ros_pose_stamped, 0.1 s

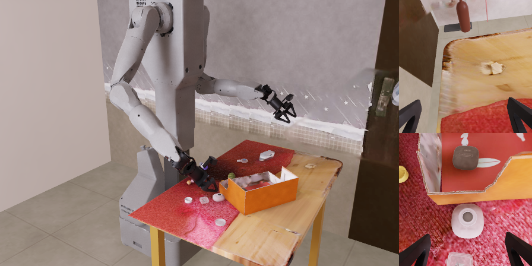R 537 -394 78, 36 60 -71, 86 -51 0, 78. L 596 297 228, 78 10 -61, 2 -99 -14, 89. Base. Head 0 66. Camera 1398 -1643 884, -56 75 -34, 80 60 0
right_pose: {position: {x: 0.5370, y: -0.3945, z: 0.0780}, orientation: {x: -0.805, y: -0.457, z: -0.329, w: 0.189}}
right_gripper: {position: 0.0777}
left_pose: {position: {x: 0.5961, y: 0.2969, z: 0.2275}, orientation: {x: -0.898, y: 0.020, z: -0.435, w: 0.066}}
left_gripper: {position: 0.0894}
base: {forward: 0.0000, left: 0.0000, turn_left: 0.000}
head: {pan: 0.000, tilt: 1.156}

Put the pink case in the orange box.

right_pose: {position: {x: 0.5369, y: -0.3937, z: 0.0723}, orientation: {x: -0.806, y: -0.457, z: -0.327, w: 0.188}}
right_gripper: {position: 0.0790}
left_pose: {position: {x: 0.5961, y: 0.2969, z: 0.2274}, orientation: {x: -0.897, y: 0.020, z: -0.436, w: 0.066}}
